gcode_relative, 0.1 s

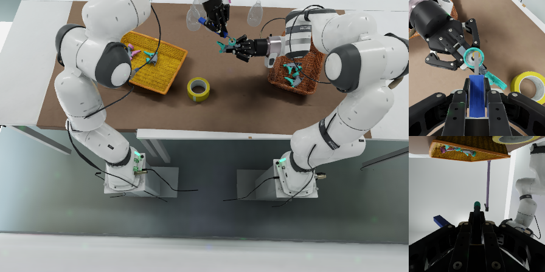R 435 -67 201, -10 100 0, -100 -10 0, 13. L 460 -36 271, -28 -39 -88, -78 63 -3, 20. Camera -278 19 1054, 33 1 -94, 3 -100 0

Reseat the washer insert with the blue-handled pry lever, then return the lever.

T1 G91 G1 X0.0 Y0.0 Z0.0 A0.0 B0.0 C0.0 S0.0
T2 G91 G1 X0.2 Y0.1 Z0.4 A0.0 B0.0 C0.0 S0.4
